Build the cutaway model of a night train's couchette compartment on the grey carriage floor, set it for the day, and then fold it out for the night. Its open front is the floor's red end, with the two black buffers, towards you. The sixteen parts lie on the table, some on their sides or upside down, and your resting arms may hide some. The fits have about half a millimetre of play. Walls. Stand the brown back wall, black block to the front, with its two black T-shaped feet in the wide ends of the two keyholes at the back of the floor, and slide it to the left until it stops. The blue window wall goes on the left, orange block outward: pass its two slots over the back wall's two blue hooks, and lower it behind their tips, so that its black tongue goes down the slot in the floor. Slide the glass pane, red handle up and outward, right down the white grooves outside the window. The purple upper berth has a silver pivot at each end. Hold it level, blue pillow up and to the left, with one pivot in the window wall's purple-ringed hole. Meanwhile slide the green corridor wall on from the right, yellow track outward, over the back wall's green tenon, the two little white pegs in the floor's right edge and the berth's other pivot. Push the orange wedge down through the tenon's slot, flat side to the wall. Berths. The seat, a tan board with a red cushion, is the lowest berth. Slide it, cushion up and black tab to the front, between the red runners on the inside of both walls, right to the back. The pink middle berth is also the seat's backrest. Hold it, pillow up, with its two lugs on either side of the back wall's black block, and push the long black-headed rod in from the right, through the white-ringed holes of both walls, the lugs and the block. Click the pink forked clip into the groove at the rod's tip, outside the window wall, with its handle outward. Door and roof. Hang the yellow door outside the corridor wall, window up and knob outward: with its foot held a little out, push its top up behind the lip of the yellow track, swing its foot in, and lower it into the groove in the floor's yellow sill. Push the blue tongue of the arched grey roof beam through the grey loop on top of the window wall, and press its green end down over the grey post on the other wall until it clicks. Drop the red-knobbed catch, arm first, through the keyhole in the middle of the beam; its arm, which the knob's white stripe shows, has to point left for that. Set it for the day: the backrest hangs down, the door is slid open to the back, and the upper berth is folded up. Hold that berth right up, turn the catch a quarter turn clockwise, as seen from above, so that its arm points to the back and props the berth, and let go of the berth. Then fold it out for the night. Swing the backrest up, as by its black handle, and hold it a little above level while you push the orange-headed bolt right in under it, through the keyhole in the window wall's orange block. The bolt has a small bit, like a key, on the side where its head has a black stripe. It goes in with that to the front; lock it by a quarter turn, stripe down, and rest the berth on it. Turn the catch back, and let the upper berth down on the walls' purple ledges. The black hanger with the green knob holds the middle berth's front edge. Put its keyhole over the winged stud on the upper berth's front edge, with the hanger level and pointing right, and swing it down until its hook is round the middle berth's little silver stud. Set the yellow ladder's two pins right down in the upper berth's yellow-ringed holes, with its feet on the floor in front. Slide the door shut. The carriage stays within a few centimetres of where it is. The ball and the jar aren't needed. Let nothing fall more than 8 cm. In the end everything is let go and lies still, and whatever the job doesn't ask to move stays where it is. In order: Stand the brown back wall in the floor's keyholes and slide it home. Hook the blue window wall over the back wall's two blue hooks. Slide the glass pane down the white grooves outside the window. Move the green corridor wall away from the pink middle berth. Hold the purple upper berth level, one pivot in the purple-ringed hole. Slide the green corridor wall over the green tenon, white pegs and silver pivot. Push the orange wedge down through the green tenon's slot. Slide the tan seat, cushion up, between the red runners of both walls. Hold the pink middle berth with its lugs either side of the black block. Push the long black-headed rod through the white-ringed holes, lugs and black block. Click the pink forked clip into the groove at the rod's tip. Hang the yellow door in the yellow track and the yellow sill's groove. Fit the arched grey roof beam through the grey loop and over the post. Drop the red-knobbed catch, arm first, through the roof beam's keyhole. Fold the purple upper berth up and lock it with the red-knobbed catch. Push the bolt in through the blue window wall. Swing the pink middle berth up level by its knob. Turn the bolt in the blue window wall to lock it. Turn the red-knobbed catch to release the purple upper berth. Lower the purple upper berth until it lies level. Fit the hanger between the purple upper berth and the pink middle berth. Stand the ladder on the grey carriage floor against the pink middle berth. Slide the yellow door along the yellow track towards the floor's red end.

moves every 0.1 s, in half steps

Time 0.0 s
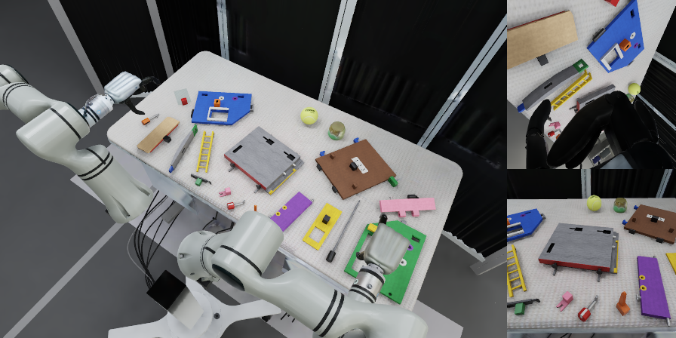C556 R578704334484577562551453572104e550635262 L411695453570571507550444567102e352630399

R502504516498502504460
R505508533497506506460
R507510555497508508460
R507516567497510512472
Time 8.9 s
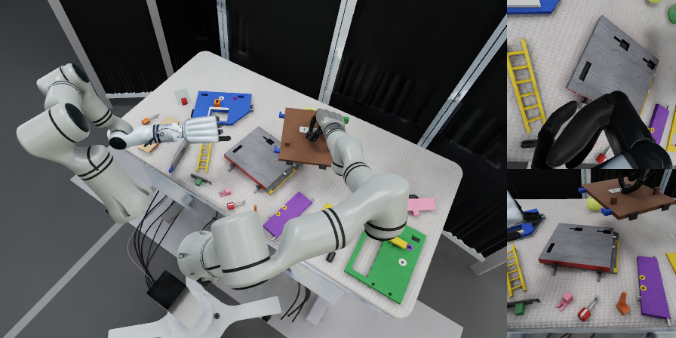C556 R542701418439579506512501599015e557628315 L474707419545587519587461471033e379643416

R454522493500476500490 L521506492510512505500
R456522496502476500490 L513506495506506503500
R450528495502470500490 L506504497502504502500
R454524493500476502490 L504502496
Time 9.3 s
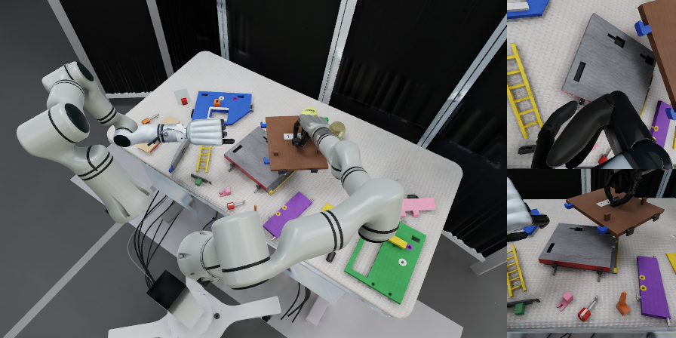C556 R531707416438578494491501600015e556634316 L476708418545587519586464465033e382642417

R454522493500476500490
R446526495502470498490
R452520495502474500490
R452520497500474500490
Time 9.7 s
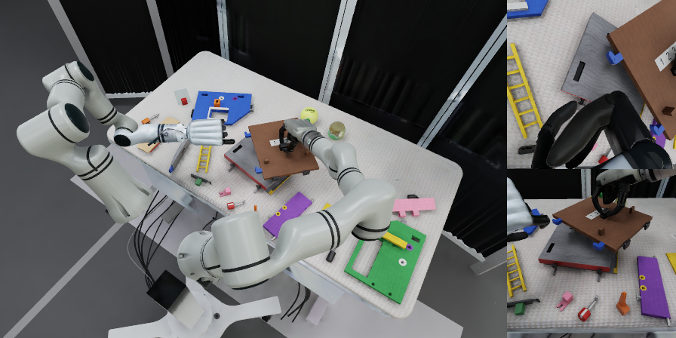C556 R523711415441579484474500597015e554638319 L476708418544587519586464465033e382642417

R446526497500470500490
R450522495500474500490
R452524493502476500490
R450526495502474500490
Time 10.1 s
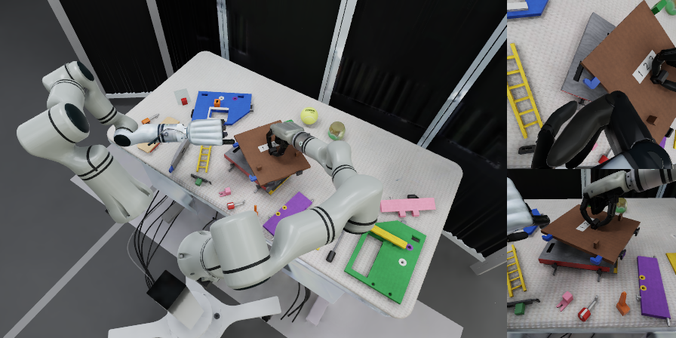C556 R513717414445579474457500590015e551643324 L476708418544588519586464465033e382642417

R448522493500474502490
R462518498500480500490
R472520499500486498490
R476520498502488500490
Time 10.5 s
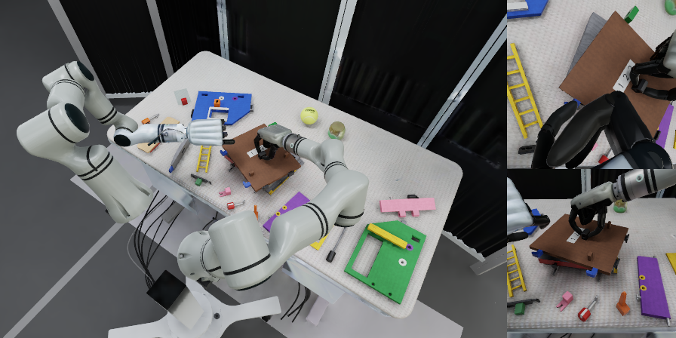C556 R505721413449579467445500584015e546647329 L476708418544588519586464465033e382642417

R482516498502490500490
R486510501500492500490
R490508501
R496510502
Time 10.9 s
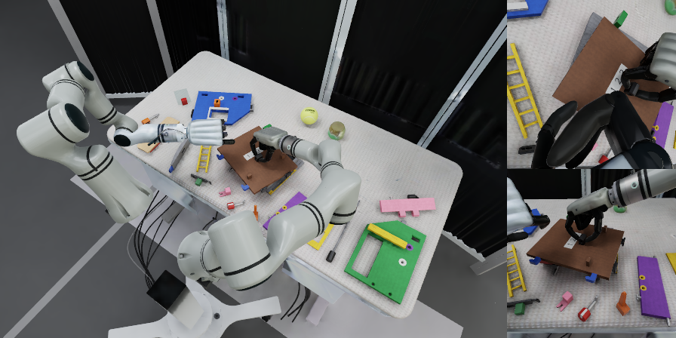C556 R503724412450579464441500581015e544649331 L476708418544588519586464465033e382642417

R498512502
R498512502500498500490
R496510500
R496506502
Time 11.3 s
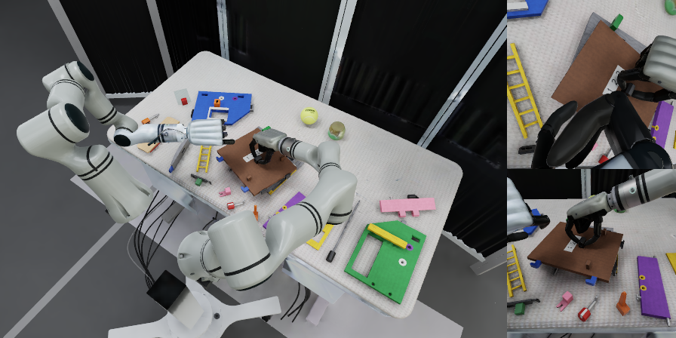C556 R502726412450579463441500581015e542651332 L476708418544588519586464465033e382642417

R498506502
R502504502
hold
hold
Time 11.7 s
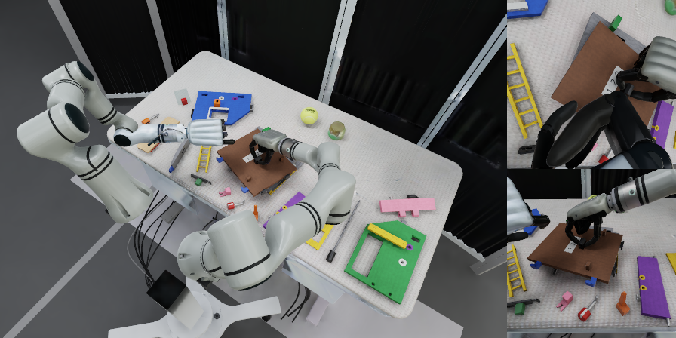C556 R503727412451579464441500581015e542652332 L476708418544588519586464465033e382642417

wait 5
R500504500
R498510502
R498512502502500500490
R498512500
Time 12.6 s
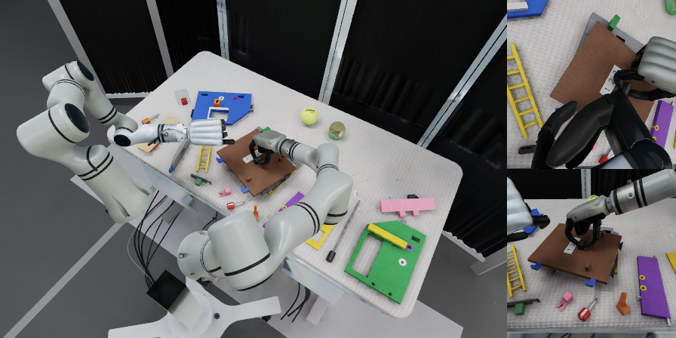C556 R502728413451580464440499580015e541653333 L476708418544588519586464465033e382642417

R500510498
R500506500
hold
hold
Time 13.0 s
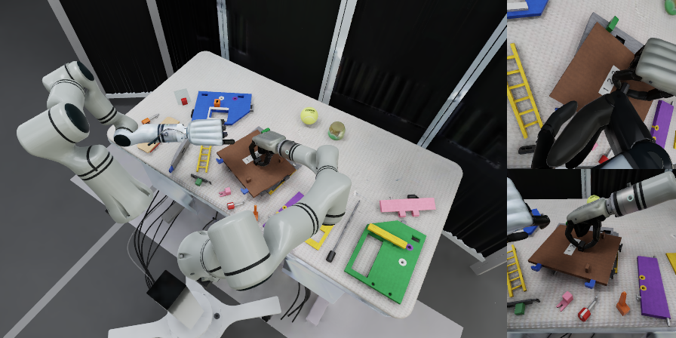C556 R502729413451579464441499581015e540654333 L476708418544588519586464465033e382642417

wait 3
R500500500500500500520
R500500500500500500520
R500500500500500500510
R500500500500500500505
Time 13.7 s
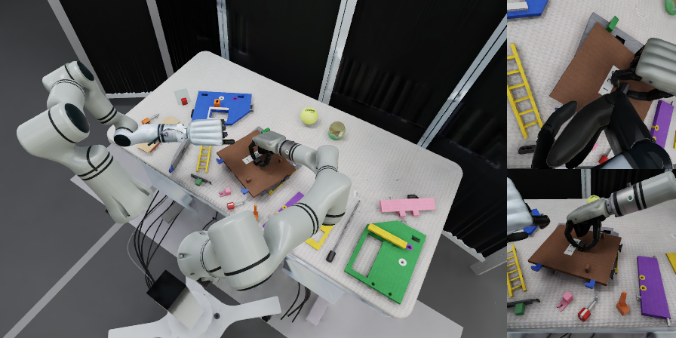C556 R502729413451579464441499581023e540654333 L476708418544588519586464465033e382642417

hold
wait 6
R500498500 L512504497504506500500
R500496500 L523508494508510503500
R504484500 L544516486513518507500
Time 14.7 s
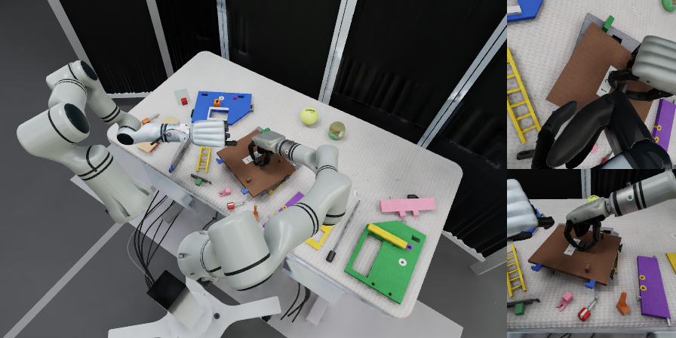C556 R502728413450579464440499580023e541653332 L479709417544588521585467459033e385642418

R508474501 L560522482517524510500
R525466492501506494500 L566526481519528510500
R538462484499510490500 L564530484519528508500
R561476474495516485500 L550524487517526508500
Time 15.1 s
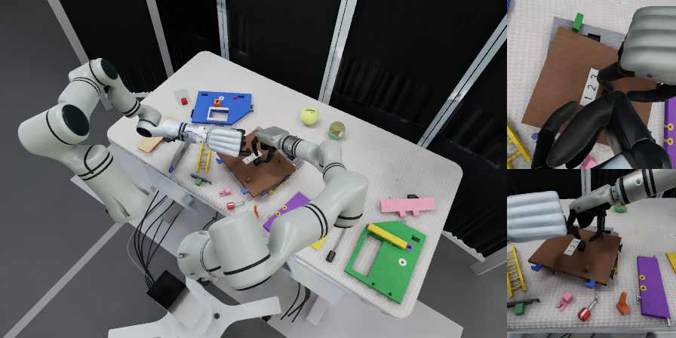C556 R506721411452581466444501583023e548646328 L491714414542587524578479440033e398642420

R570488467496518481500 L538518486515522508500
R568496467496516481500 L529514489513520507500
R568496467496518483515 L523510490513518507500
R568498463496520481515 L519504492513518507500
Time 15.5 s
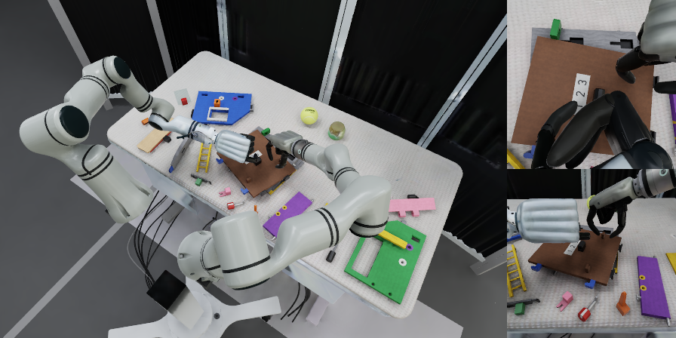C556 R518719404458585469455510589032e554637319 L497716412541587527569490428033e406640421

R570498461494520479509 L515502489513520507500
R549500475495512487500 L510500497510512505500
R549498477497512488500 L508506499508508503500
R556498465496516483500 L508514501508510503500
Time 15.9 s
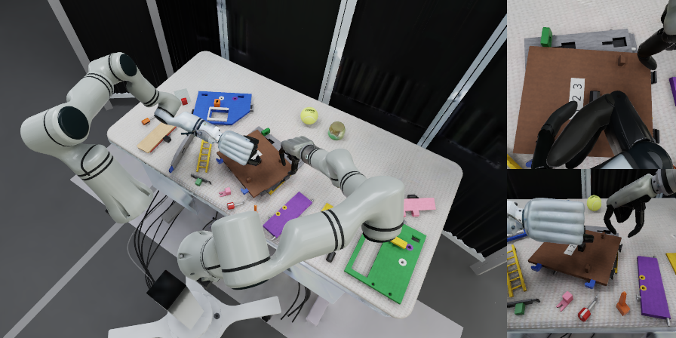C556 R528719398463588470465517592035e557629314 L499717412541587529563497422033e411637421

R570498461496520481500 L510516497506510505500
R547498475497512488500 L509510495504506502500
R547498475497512488500 L506510497
R554498467496516483500 L502514500
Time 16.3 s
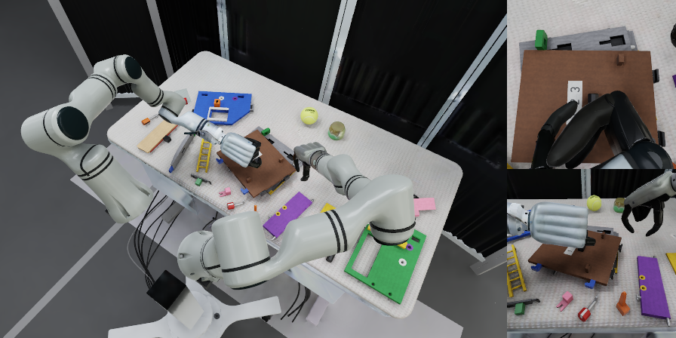C556 R539718392469591471477522595035e557622311 L501719412540586530560500420033e414639420

R568496463496520481500 L502514498
R545496476497512488500 L502510498
R545496474497512488500 L500506498
R552496467495516485500 L500502498
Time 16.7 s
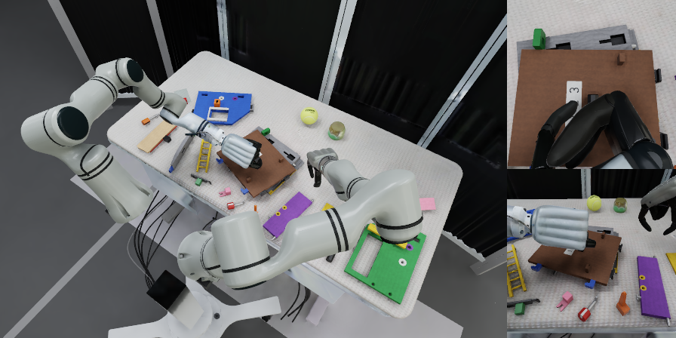C556 R549718386476593472489526596035e557616310 L501721412540586530560500420033e414640420

R564496462496520481500
R543496476497512488500
R534498477499510490500
R536498478499510488500
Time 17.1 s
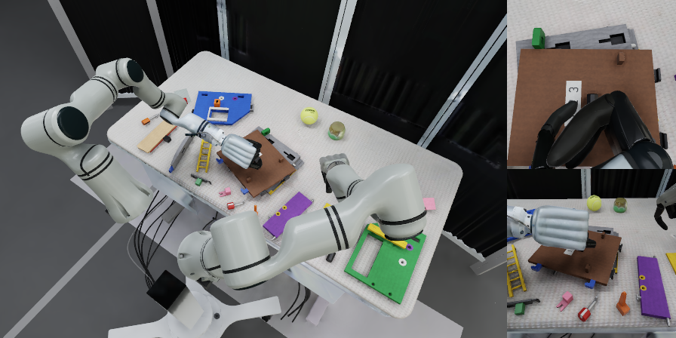C556 R558717380482594472501528596035e556612309 L501721412540586530560500420033e414640420

R537500476499510488500
R530500479501508490500
R524500482501508494500
R520500486498506496500
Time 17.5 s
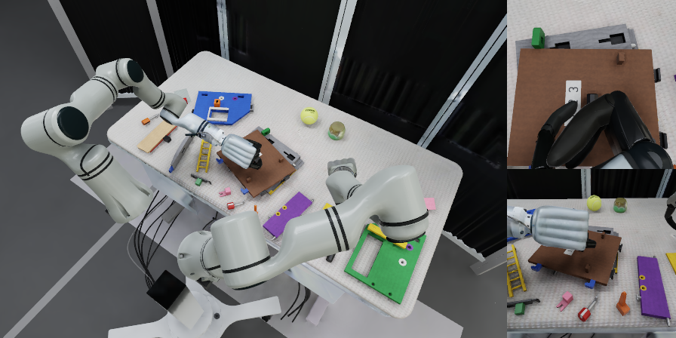C556 R563717377486595473508528596035e556611308 L501721412540586530560500420033e414640420

R515500489498504496500
R511500491501504494500
R511500489501504494500
R513502489
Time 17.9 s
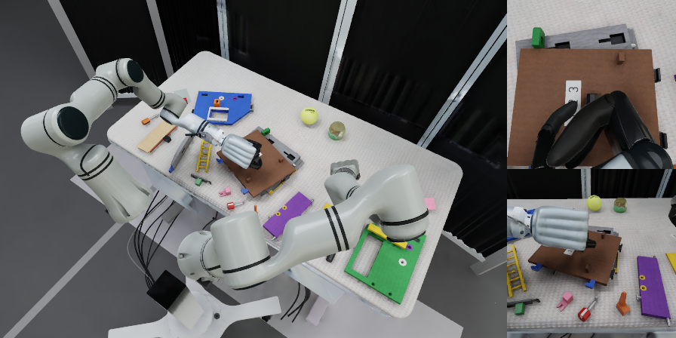C556 R565717375488596474511528596035e556611308 L501721412540586530560500420033e414640420

R513502487500504496500
R513500489
R507500493
R504500496
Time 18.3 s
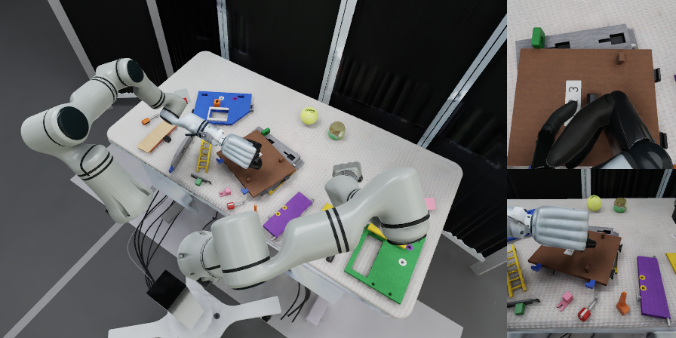C556 R567718374489596474512527595035e556611307 L501721412540586530560500420033e415641420

hold
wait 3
L502514502
L506524503
L506526501
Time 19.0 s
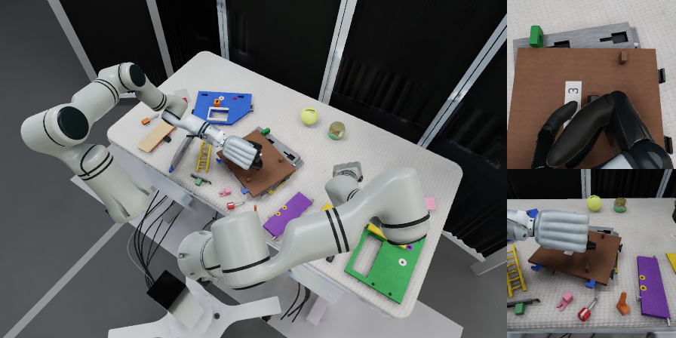C556 R567717374490596474513527595035e556611307 L502724412540586530560500420033e415643419

L504514498
L502512500500502500500
L502514502
L502516502
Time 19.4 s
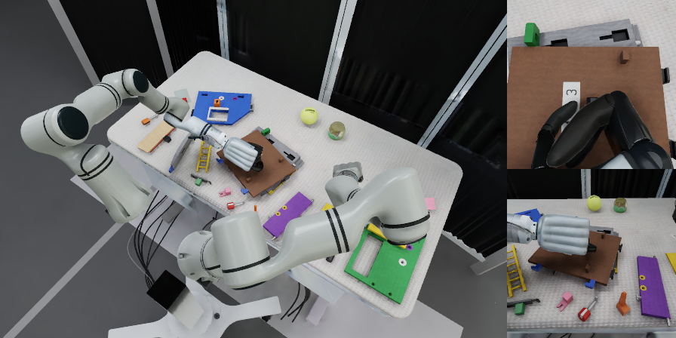C556 R567718374490596474513527595035e556611307 L502727413541586530559500420033e417647417

L502514500
L504514500
L502514500
L500508498
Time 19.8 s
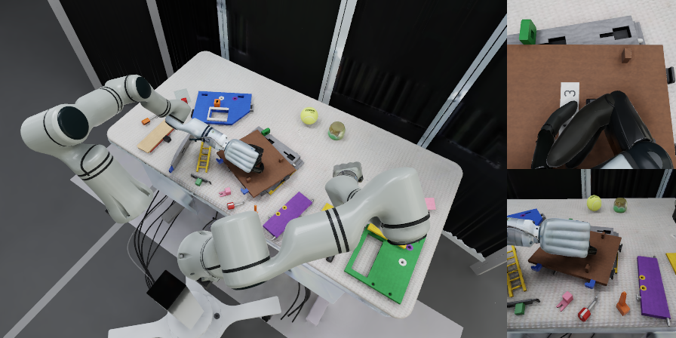C556 R567718374490596474513527595035e556611307 L503729413541586530559500419033e418650415

hold
L500500500500500500468
L500500500500500500468
L500500500500500500491
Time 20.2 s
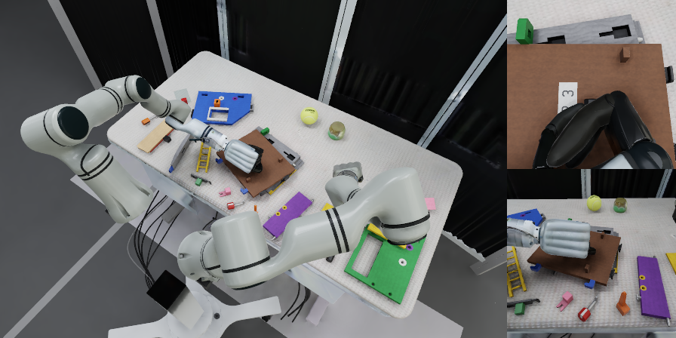C556 R567718374490596474513527595035e556611307 L503729413541586530559500419015e418650415

L500500500500500500490
L500500500500500500490
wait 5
L500490500
L500480500
L504458504504502500490
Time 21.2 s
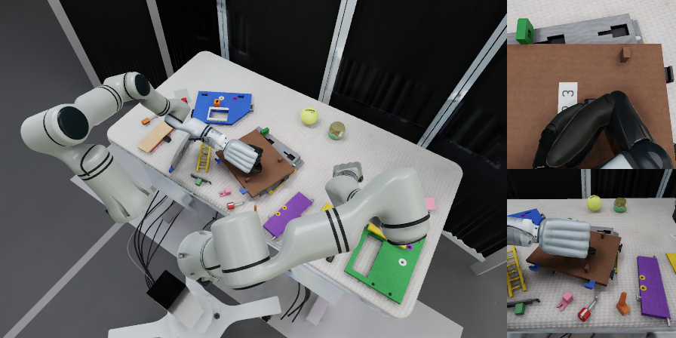C556 R567718374490596474513527595035e556611307 L502727412540587529559500419015e417647417

L507444509508502499490
L515438512518508498490
L517444512526512499490
L521448512532514499490
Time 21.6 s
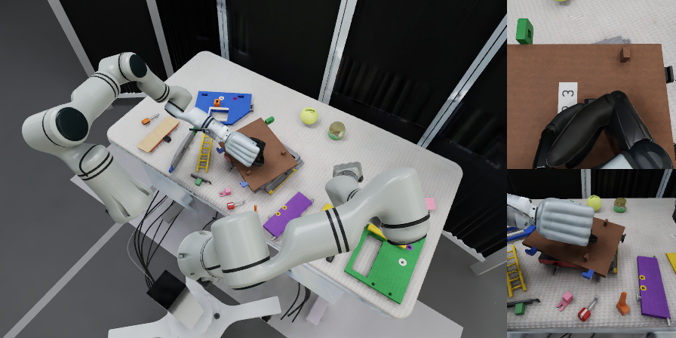C556 R567718374490596474513527595035e556611307 L505717413543582539553512416015e418635420

L523454512534516499490
L521462512534518497490
L519468512536520498490
L515476512536520498490
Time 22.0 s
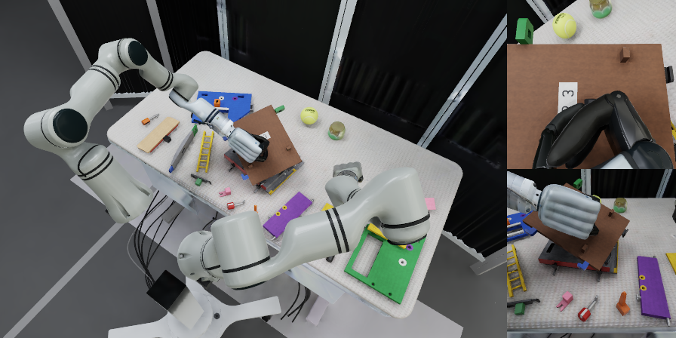C556 R567718374490596474513527595035e556611307 L509710415550569552542533416015e422625420

L515478512534520497490
L513480509534518497490
L515478510534520497490
L515480510534520497490
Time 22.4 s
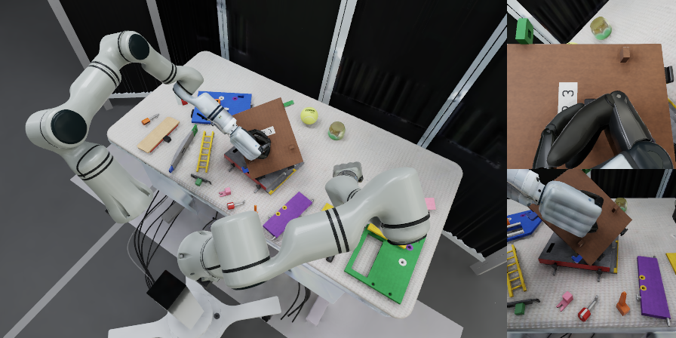C556 R567718374490596474513527595035e556611307 L511707417559555560531553421015e424620419

L515478512537520496490
L513480509534518497490
L515480510534518497490
L515480510534520497490
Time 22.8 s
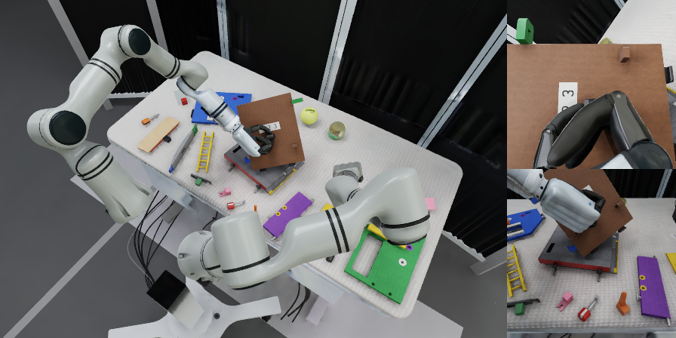C556 R567718374490596474513527595035e556611307 L514703419569538562522571433015e427615417

L513480511534520497490
L513480511534522499490
L513482511534522501490
L515482514534522499490
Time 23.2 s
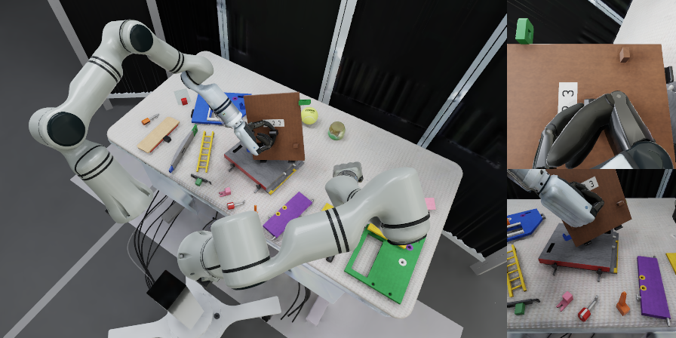C556 R567718374490596474513527595035e556611307 L517700420578523558513585449015e430610415

L515484514534522499490
L515484514534522501490
L515484514532524503490
L515484516532524501490
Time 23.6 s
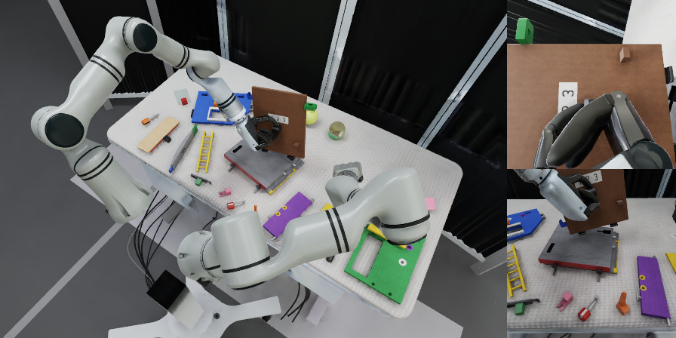C556 R567718374490596474513527595035e556611307 L519698423587512548504595469015e434607412

L513484511534524501490
L513486509534524503490
L515484514534524501490
L513494513528520501490
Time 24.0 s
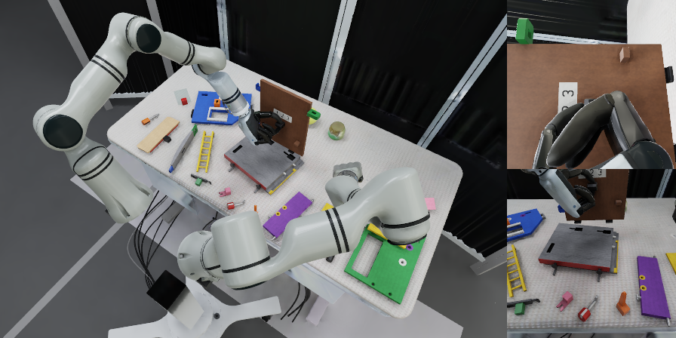C556 R567718374490596474513527595035e556611307 L521696425594504534499600491015e437604409

L509504509522516500490
L506516503514510501490
L504520502
L504518500
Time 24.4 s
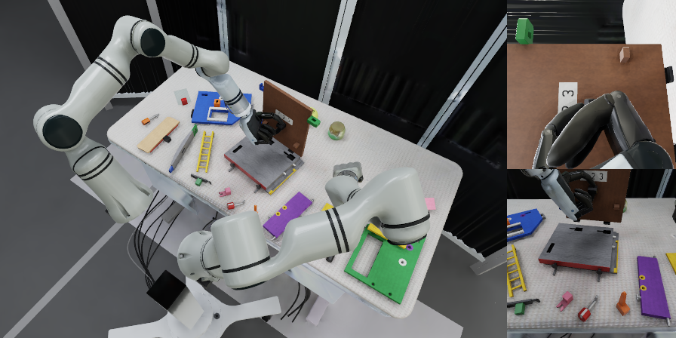C556 R567718374490596474513527595035e556611307 L522699426596502529498600499015e439606408

L502516502
L502512500
L502510500
L504510498
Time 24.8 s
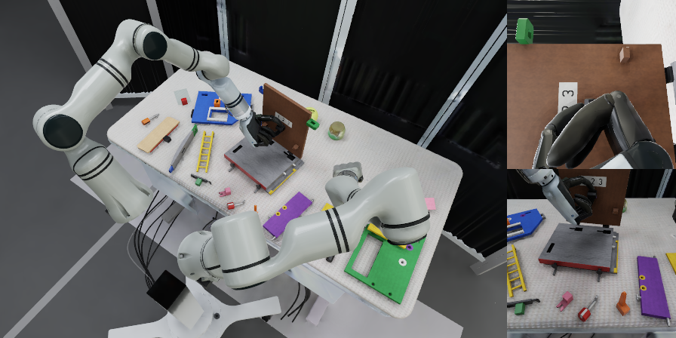C556 R567718374490596474513527595035e556611307 L522702426596502529498600499015e439608408

L504510500
L504504498
hold
L502498500
hold
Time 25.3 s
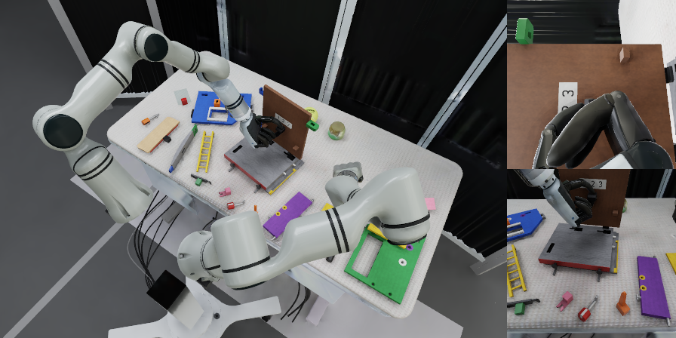C556 R567718374490596474513527595035e556611307 L522703426596502529498600500015e440610409

L502498498
L502498498
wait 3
L502504498
L502508496
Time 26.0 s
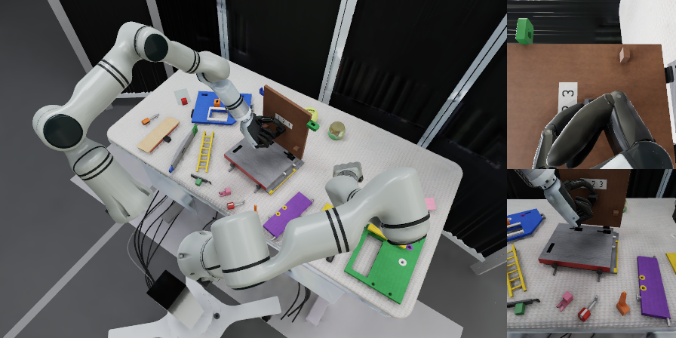C556 R567718374490596474513527595035e556611307 L523703426596502529498600500015e440610409

L501514494
L501514494
L500514496
L500512496
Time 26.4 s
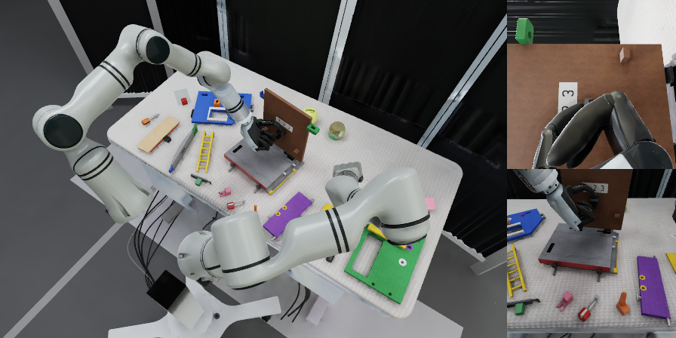C556 R567718374490596474513527595035e556611307 L523706424596502529498600500015e440611409

L500510498500502500490
L500508500
L498508500
L498510498
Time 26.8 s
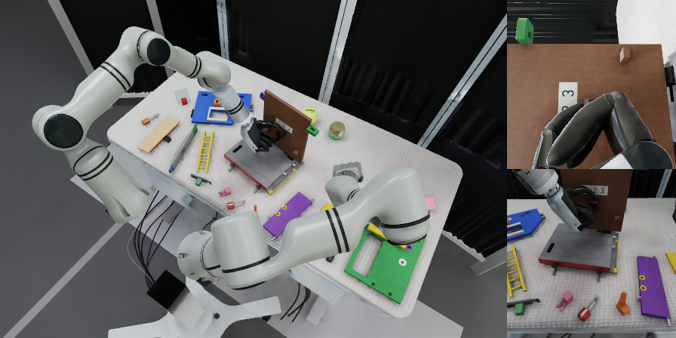C556 R567718374490596474513527595035e556611307 L523707424596502528499600500015e440613409

L500510500
L500510500
L498512498
L498510500
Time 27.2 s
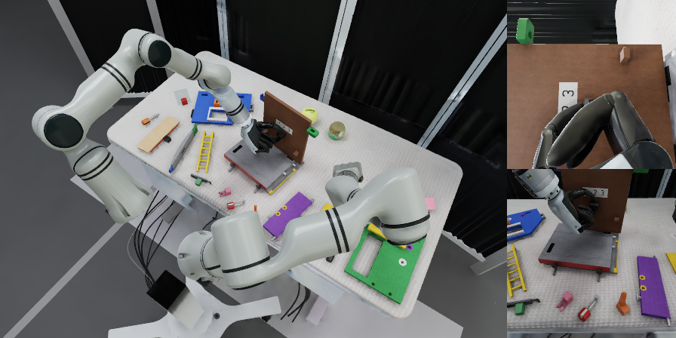C556 R567718374490596474513527595035e556611307 L523709424596501528499600500015e440614409

L500506500
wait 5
L498502500
hold
hold
hold
hold
L498502502
L496502504
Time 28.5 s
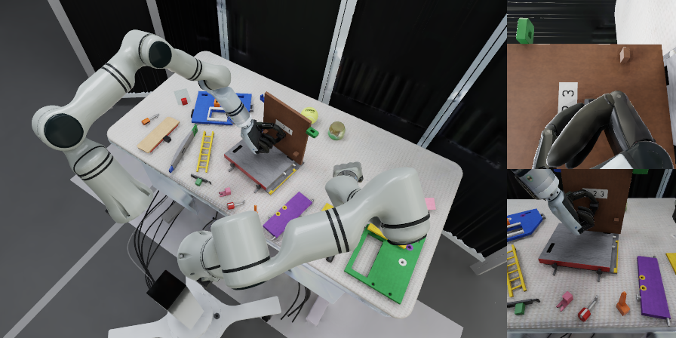C556 R567718374490596474513527595035e556611307 L523709425596501528499600499015e440615409

L494502503
L493500505
L491500509
L489500511
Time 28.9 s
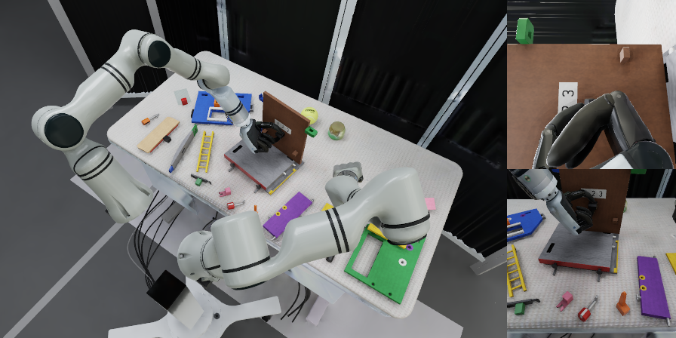C556 R567718374490596474513527595036e556611307 L522709426596501528499600499015e439615410

L487500513
L487500513
L491500509
L493500507
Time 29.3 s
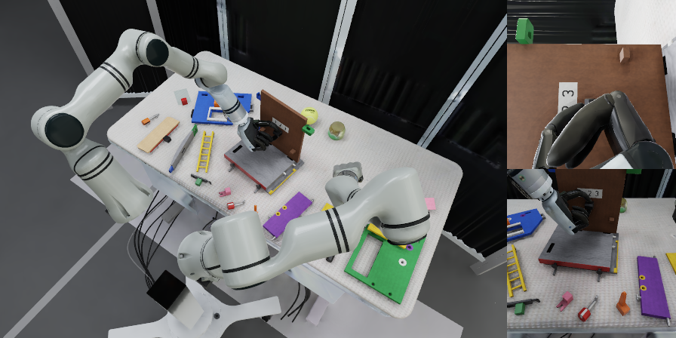C556 R567718374490596474513527595036e556611307 L520709427596501528499600499015e438615411

L491500507
L491500509
L491500507
L493500505
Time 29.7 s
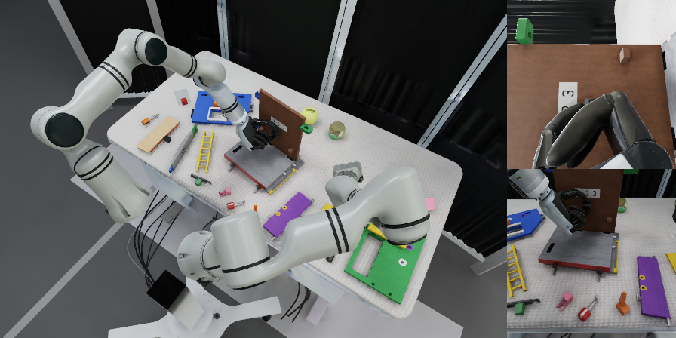C556 R567718374490596474513527595036e556611307 L519709428596501528499600499015e437615412

L495500506
L496500504
L498500504
L498500502
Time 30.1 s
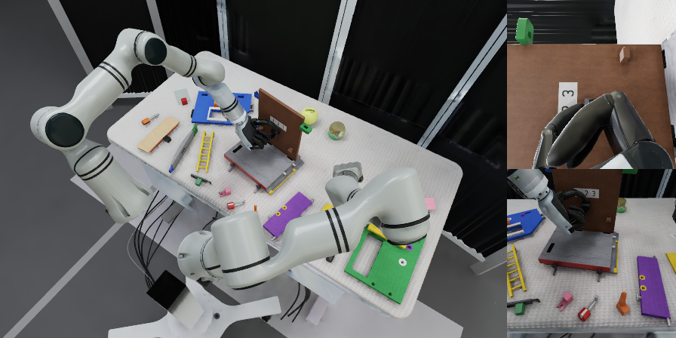C556 R567718374490596474513527595036e556611307 L518709429596502528499600499015e437615412

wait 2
L498500502500500498520
L498500502500500498520
L500500502500500500513
L504498500
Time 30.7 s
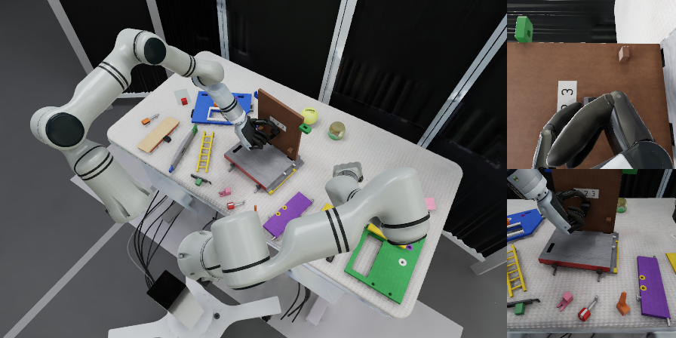C556 R567718374490596474513527595036e556611307 L518709429596501528499600499024e437615412

hold
hold
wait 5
L492500497
L484500494
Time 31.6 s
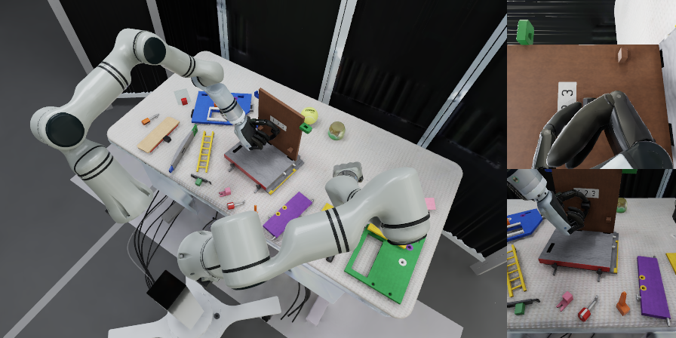C556 R567718374490596474513527595036e556611307 L517710428596501527499600500024e436615413

L468498495498496500500
L458496496
L453498507498486500500
L454498518498476500500
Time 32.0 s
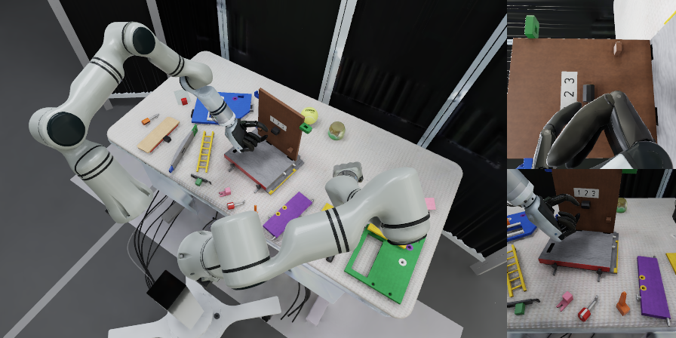C556 R567718374490596474513527595036e556611307 L509710428594502534499600498024e430611415

L457498528496468502517
L458500534496462502517
L460500538496458502510
L458502536494458501500
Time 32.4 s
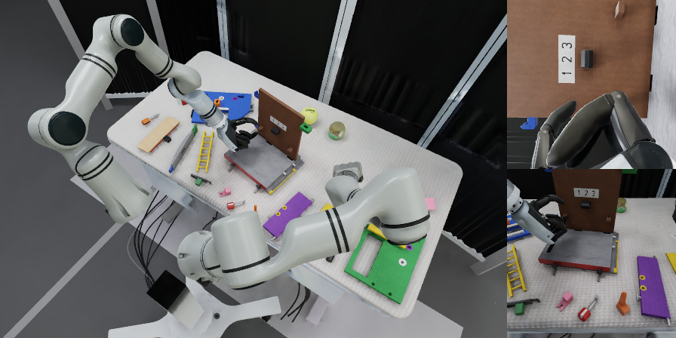C556 R567718374490596474513527595036e556611307 L500711434582505558499600494037e425608417

L466500541494462501500
L471500547494462501500
L482496557494464503500
L492496563492464503500
